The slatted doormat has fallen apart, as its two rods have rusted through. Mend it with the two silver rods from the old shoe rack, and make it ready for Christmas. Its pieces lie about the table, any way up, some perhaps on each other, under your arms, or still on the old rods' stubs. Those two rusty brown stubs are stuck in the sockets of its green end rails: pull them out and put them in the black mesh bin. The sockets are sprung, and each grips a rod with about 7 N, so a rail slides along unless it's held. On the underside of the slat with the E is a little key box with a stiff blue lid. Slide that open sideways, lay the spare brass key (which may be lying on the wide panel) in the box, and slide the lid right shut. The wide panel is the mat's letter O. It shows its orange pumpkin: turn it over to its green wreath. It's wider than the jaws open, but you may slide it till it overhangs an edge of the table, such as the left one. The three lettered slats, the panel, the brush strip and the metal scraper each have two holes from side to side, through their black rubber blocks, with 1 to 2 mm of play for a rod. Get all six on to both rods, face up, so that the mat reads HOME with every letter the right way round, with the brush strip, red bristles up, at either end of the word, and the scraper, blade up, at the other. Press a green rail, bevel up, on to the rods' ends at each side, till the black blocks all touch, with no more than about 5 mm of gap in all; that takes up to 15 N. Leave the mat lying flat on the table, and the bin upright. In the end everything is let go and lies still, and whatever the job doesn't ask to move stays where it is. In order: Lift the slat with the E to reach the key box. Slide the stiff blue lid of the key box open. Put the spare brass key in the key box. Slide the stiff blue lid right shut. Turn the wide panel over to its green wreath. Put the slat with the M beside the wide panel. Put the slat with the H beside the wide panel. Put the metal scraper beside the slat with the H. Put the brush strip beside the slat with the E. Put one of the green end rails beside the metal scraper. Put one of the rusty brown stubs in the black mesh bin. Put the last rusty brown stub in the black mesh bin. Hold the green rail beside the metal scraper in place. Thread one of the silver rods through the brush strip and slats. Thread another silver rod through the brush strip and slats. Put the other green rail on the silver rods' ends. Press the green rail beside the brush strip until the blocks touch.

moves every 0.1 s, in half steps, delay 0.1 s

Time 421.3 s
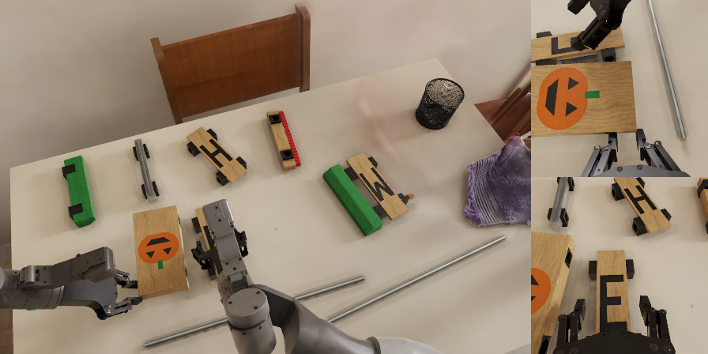C558 R475687330471560574593501536065e570663259 L442689304568572517525500403023e391601222

L504488501
L504492503
Re493506481 L504494501
Re495504483 L504494503
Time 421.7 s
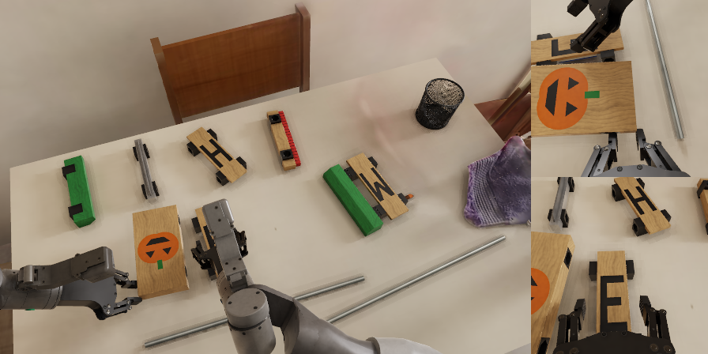C558 R475686330471560575593500536065e570663258 L442688304568572517525500403023e391601221

R502504498 L504494503
L506494503
L504496501
L504496501
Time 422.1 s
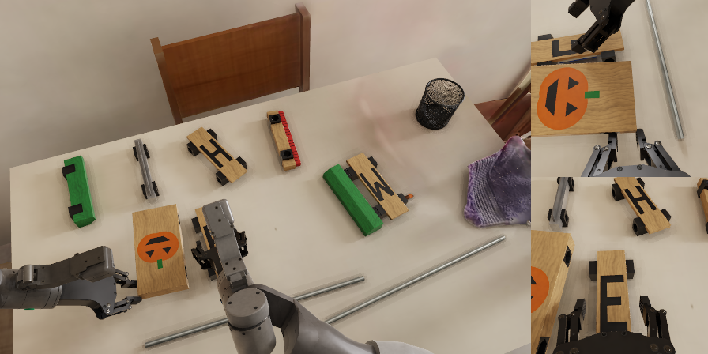C558 R475687330471560574593501536065e570663257 L442688304568572517525500403023e391601221

hold
hold
hold
hold
R497494495490492508485 L500494500
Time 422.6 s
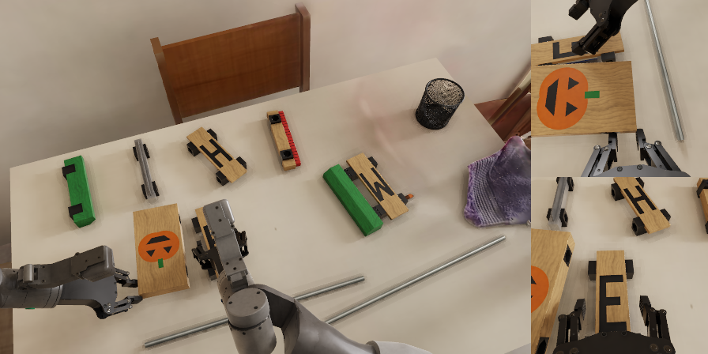C558 R475687330471560574593500536065e570663257 L442687304568571517525500403023e391601221

R495488493479486519485 L500488500
R502482498478488523491 L500486500
R500482498478488523500 L498486500
R501484496476488522500 L498482500
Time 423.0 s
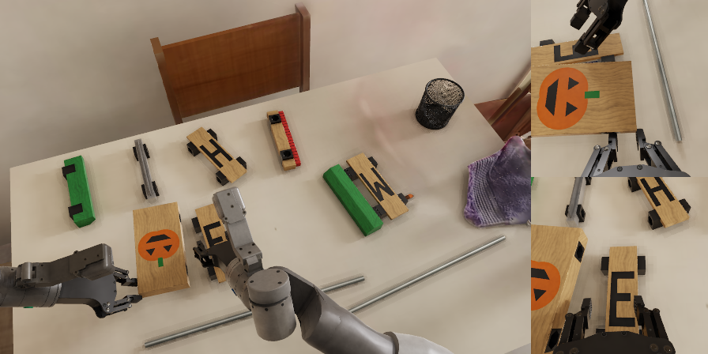C558 R474685328456565561588519543051e574663257 L443685304568571517524500403023e391600221

R502482498478488523500 L498480502
R502484498478488523500 L500480502
R502484498478488521500 L498480502
R502484500478488521500 L498478500
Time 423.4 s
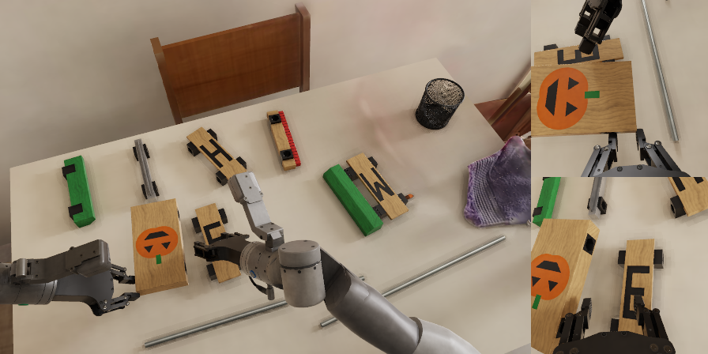C558 R473682326439566544578541547051e579662258 L443681304568571517524500403023e391599219

R500484500478488523500 L498478500
R502488502478488521500 L500478500
R502488500476488520500 L500478500
R502486500476488520500e529484531 L502476498
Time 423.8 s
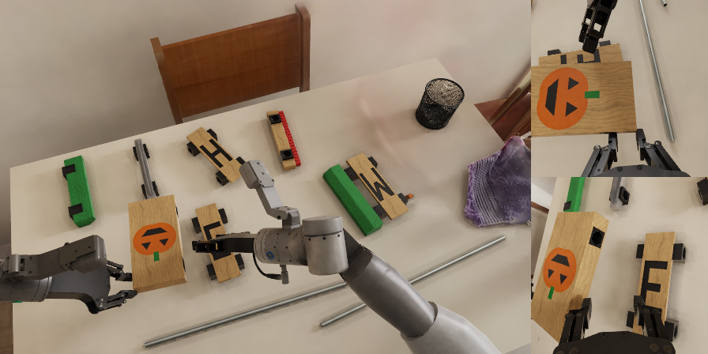C558 R471679324426561527566559546051e582661259 L443678304568571517525500403023e390598218

R502486500478488521500e534480536 L503476494500498500490
R504490503479488519500 L508476491
R500490498476486520500 L508478489500496498490
R502490502479490519500e523480532 L510482488
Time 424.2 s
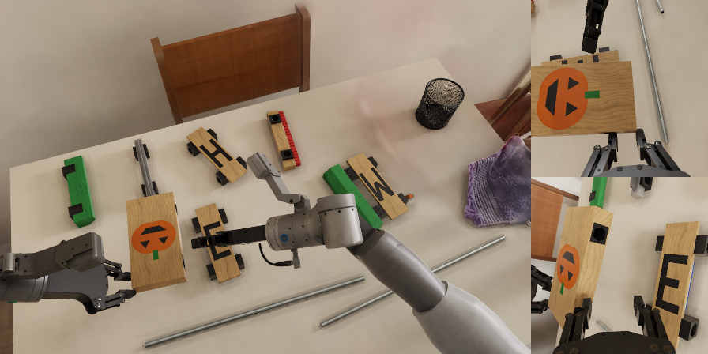C558 R471675322413550506548579538051e587658265 L444672302568571517526499403023e390596215

R501492504483492515500e526476535 L508490487500496500490
R502498500486492512500 L510492490
R500496498486492512500 L510492490500496500490
R500496498486492512500e515480529 L508494491
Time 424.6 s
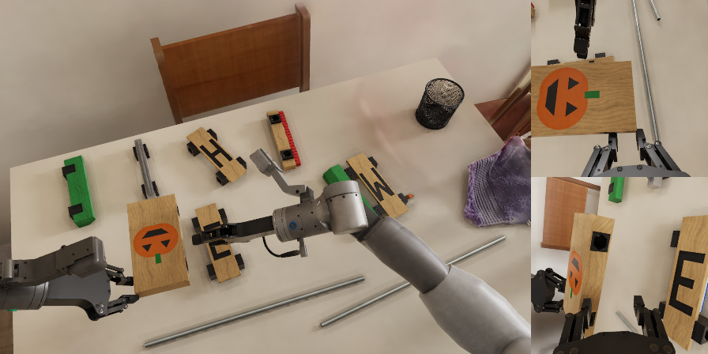C558 R470673322408539494535589530051e589655271 L446670299568571519528499404023e389596212

R500494500488492510500e519476534 L508496491
R502500500491494507500 L505496493502498500490
R498496498490494508500 L505498493500496500490
R498496498488494510500e508482526 L503498494
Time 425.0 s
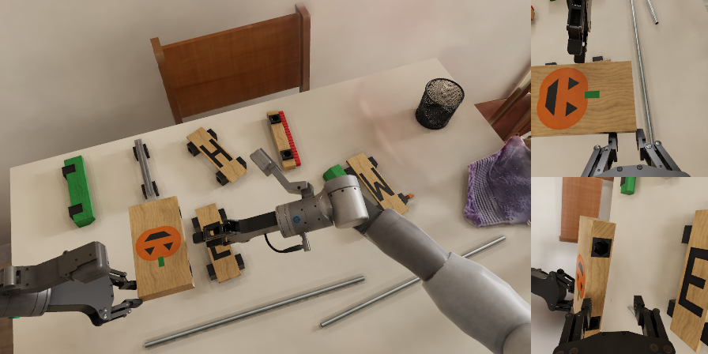C558 R470671321406530486526594524051e591651275 L448669297568571520529499404023e389595209

R498496500488494508500e511476530 L505498495
R502500500491494507500 L505498495
R500498498493494507500 L503498496502498500490
R500498498491494507500e503484521 L501498496
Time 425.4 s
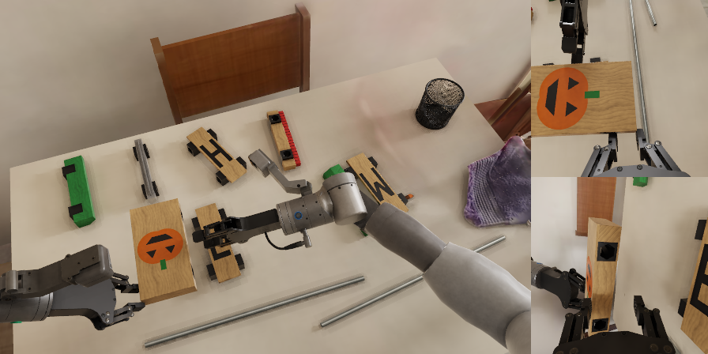C558 R470669320404521480518597517051e591649279 L449669296568571520530499405023e389595208

R498494498488494510500e501480527 L503500494500498502490
R500498500488492510500 L503500494
R500500500490494508500 L503498496
R498496500490494508500 L500500498502496500490
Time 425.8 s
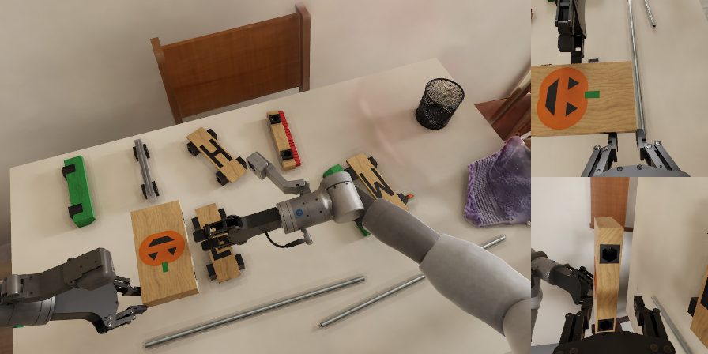C558 R470668319404513474510599511051e591647283 L450668295568571521530499405023e389595206

R499494496488492510500e493480527 L501500496
R496494497486492512500e492474533 L503500494
R500502500491494507500 L503500496
R500504502
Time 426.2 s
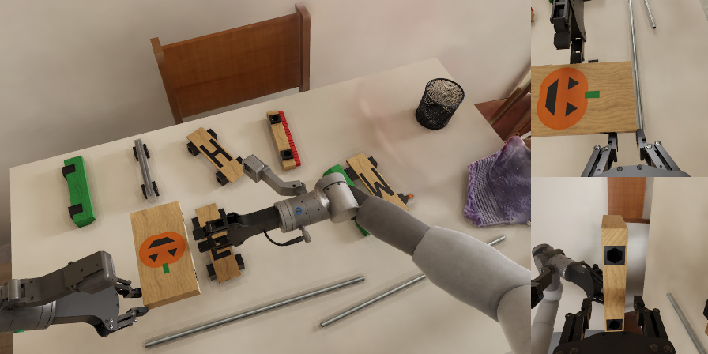C558 R469666319405501468500600501051e588644287 L451668294567571522532499405023e389595205

hold
hold
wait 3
R491500494498502500500
R483500491
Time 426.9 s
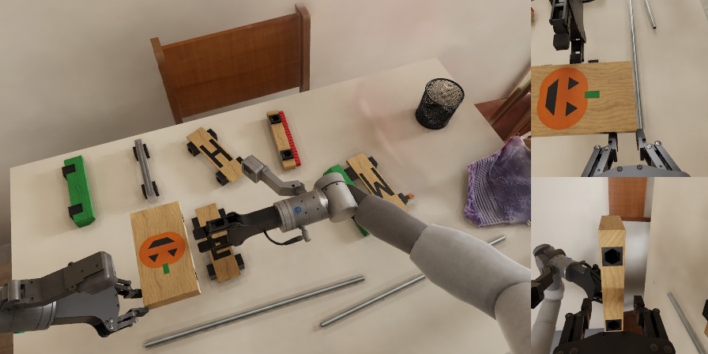C558 R469666319405500468500600500051e587644288 L451668294567571522532499405023e389595204

R480500486500502500500
R481498491500504498500e508488510
R485496491e510484512
R489502492
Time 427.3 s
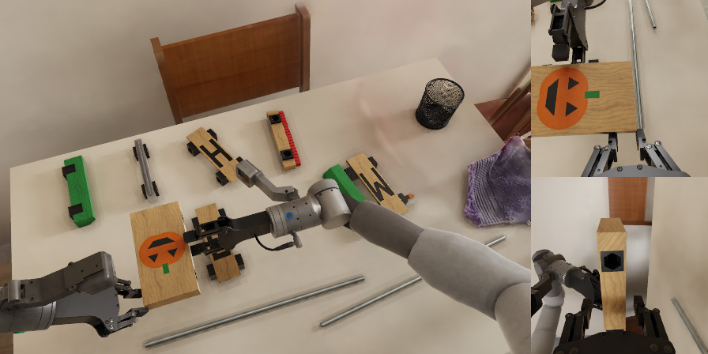C558 R465666317405501470501600499051e587644288 L451668294567571522532499405023e389595204

R487500494
R487498496
R489500496
R488500498e500488512
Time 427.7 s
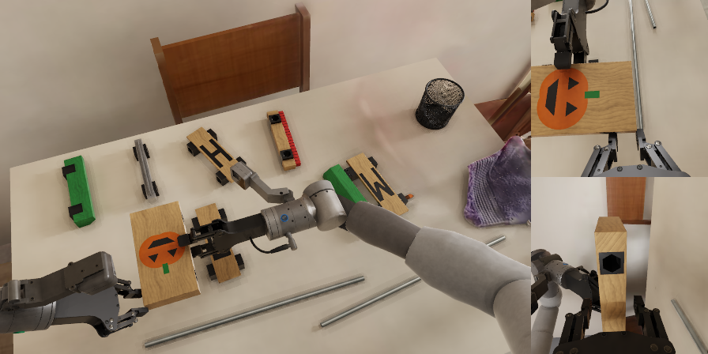C558 R463666316405501470502600500051e587643289 L451668294567571522532499405023e389595204

R490500498e502486514
R496502499
R496502499
R492500499
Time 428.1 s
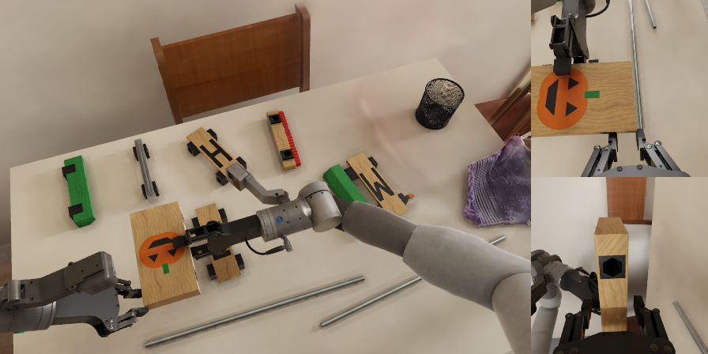C558 R461666315405501470501600500051e586642290 L451668294567571522532499405023e389595204

R490500498
R490500498
R492500499e500490510
R492500499e500488510
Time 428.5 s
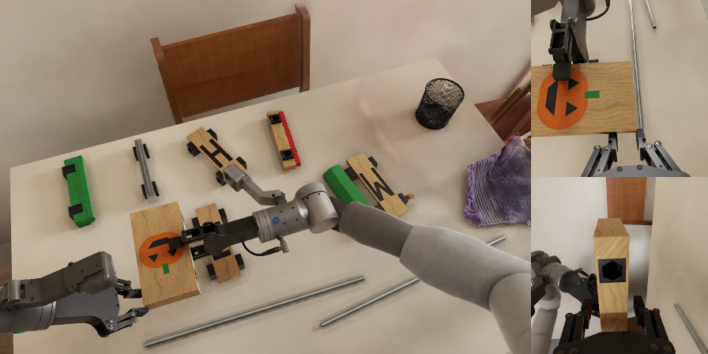C558 R459666315405501470501600499051e585642291 L451668294567571522532499405023e389595204

R494502499
R492500499
R492500499
R496500499
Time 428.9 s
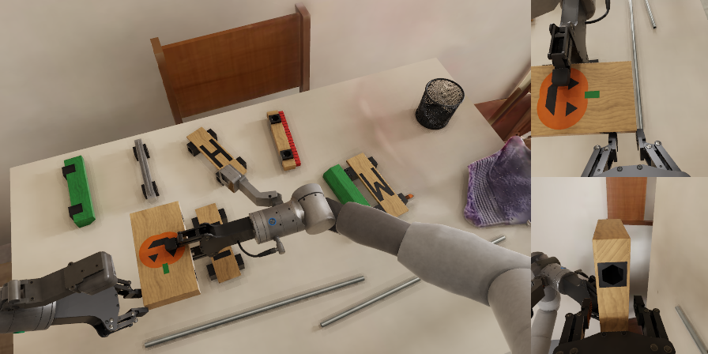C558 R458666314405501470501600500051e584641292 L451668294567571522532499405023e389595204

hold
hold
hold
R500500502500502500460
R500500502500502500460
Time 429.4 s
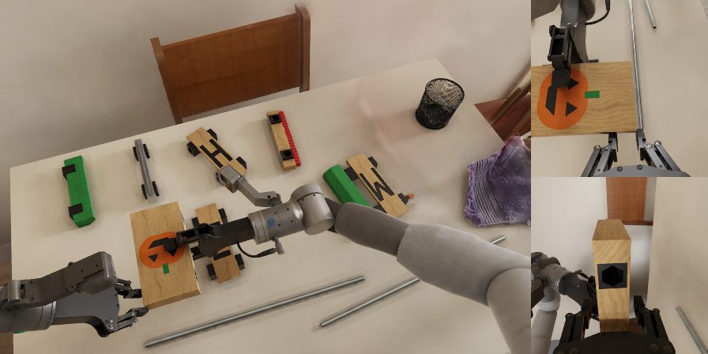C558 R457666314405501470502600500045e584641292 L451668294567571522532499405023e389595204

R500500498500500500463
R500502500500500500474
R500500500500500500474
R500500500500500500474
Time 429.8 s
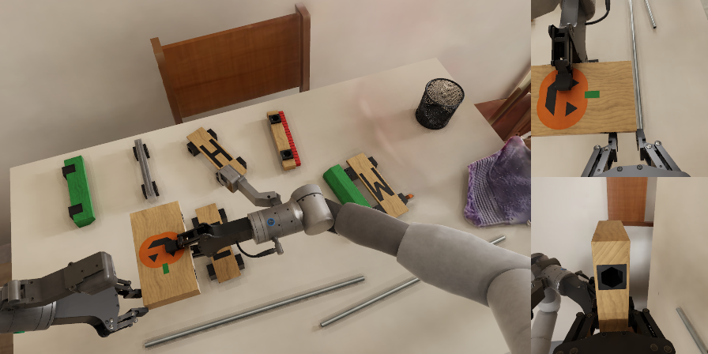C558 R457666314405501470501600500028e584641292 L451668294567571522532499405023e389595204

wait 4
L500500500500500500514
L500500500500500500507
L500500500500500500505
hold
hold
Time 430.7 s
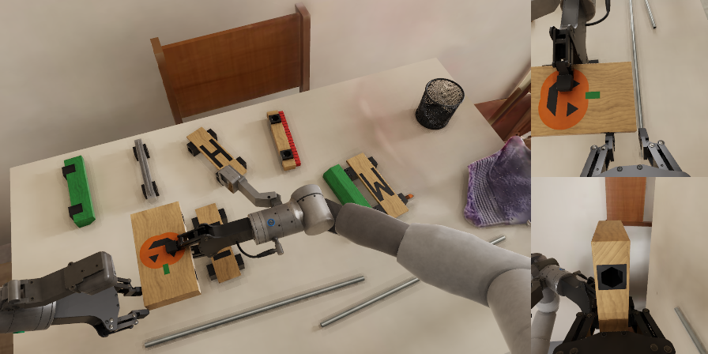C558 R457667314405502470502600500028e584641292 L451668294567571522532500405030e389595204

hold
L494498497
L489494496
L487492496
L487492496
L492496497
